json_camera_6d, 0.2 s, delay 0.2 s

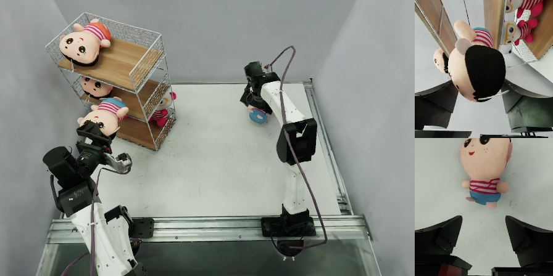R 224 -136 1040, 28 7 96, 85 45 -28, 86. L -350 -21 749, 23 -70 67, -14 66 74, 77. Camera 968, 0 -51 -86
{"right": {"position": [0.224, -0.136, 1.040], "rotation": [0.445, -0.893, -0.070, 0.849, 0.446, -0.283], "gripper": 0.086}, "left": {"position": [-0.350, -0.021, 0.749], "rotation": [0.963, 0.262, -0.055, -0.137, 0.660, 0.739], "gripper": 0.077}}

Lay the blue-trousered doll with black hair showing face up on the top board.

{"right": {"position": [0.237, -0.146, 1.057], "rotation": [0.500, -0.838, -0.216, 0.772, 0.545, -0.328], "gripper": 0.086}, "left": {"position": [-0.354, -0.023, 0.748], "rotation": [0.970, 0.240, -0.042, -0.132, 0.661, 0.739], "gripper": 0.037}}
